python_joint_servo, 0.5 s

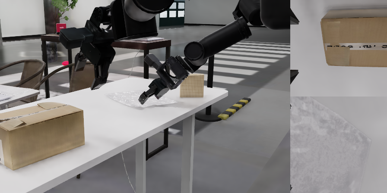R joints -31 -9 51 -46 -53 14 -23, 538 -116 2, 66 5 -75, 4 -100 -3, 107. L joints 0 60 -31 -121 142 -39 47, 419 318 185, 53 -4 -85, 85 -6 53, 75. Camera -291 961 373, 59 -77 -25, -79 -61 0
right.servo_j([-0.538, -0.164, 0.892, -0.805, -0.919, 0.237, -0.406])
right.gripper.move(0.107)
left.servo_j([-0.005, 1.050, -0.537, -2.110, 2.478, -0.673, 0.818])
left.gripper.move(0.075)

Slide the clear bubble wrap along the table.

right.servo_j([-0.523, -0.132, 0.968, -0.852, -0.871, 0.269, -0.387])
right.gripper.move(0.106)
